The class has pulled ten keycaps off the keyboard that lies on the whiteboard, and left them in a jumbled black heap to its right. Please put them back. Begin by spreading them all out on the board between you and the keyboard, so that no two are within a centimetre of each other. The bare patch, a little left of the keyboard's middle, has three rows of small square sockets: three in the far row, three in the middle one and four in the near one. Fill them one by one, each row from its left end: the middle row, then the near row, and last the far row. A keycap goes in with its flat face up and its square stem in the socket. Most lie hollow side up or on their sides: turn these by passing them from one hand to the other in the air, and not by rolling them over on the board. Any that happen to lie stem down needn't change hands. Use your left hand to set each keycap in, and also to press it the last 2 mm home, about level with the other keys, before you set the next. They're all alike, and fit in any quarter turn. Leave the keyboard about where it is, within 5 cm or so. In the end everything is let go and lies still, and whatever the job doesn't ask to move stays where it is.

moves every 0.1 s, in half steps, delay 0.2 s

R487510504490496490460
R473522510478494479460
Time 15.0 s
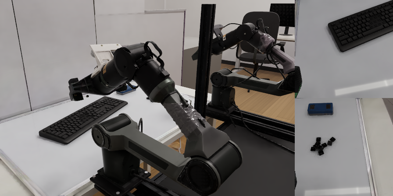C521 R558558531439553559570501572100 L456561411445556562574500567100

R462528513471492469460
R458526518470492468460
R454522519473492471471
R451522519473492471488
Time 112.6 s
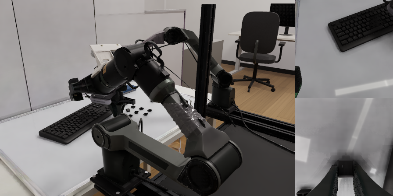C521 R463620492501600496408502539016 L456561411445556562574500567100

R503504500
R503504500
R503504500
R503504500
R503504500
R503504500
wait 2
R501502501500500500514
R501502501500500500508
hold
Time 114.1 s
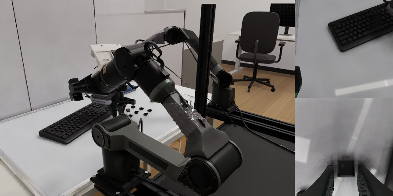C521 R463621492501600496408502539024 L456561411445556562574500567100

R501482501500512500500
R501460501500526503500
R504448504500540503500
R503436508500546506500
R506434517500548506500
R515440525500550506500
R522450532501550504500
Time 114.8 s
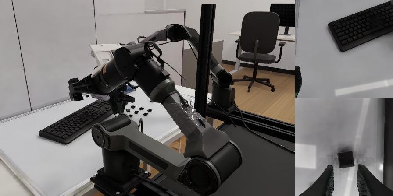C521 R464616493498600496417501556024 L456561411445556562574500567100

R523458539500552506500
R522466546500552506500
R519470549502552507500
R518474548503550508500
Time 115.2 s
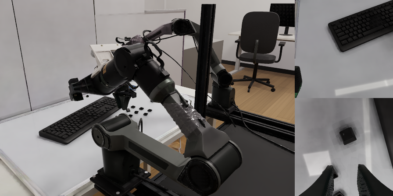C521 R469610497497600496435501576024 L456561411445556562574500567100

R518476548502550510500
R518478548502550510500
R518478551502552510500
R518478551503552508500
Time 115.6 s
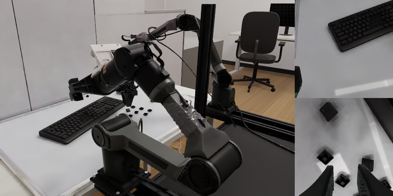C521 R475609504495600498459500591024 L456561411445556562574500567100

R519478549503550508500
R519480549504550510500
R519480549503550511500
R519480549502550510500
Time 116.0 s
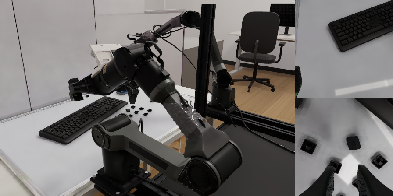C521 R480609511493600500486499599024 L456561411445556562574500567100

R519480549502550510500
R519480549503550508500
R519480549503550508500
R519480549503550508500
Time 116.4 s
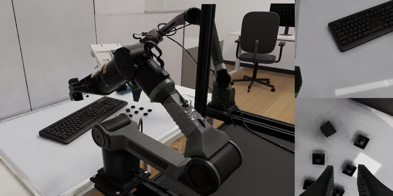C521 R486608518491600503513498599024 L456561411445556562574500567100

R521480551503550508500
R521480551503550508500
R521480551503550508500
R522480549504550510500
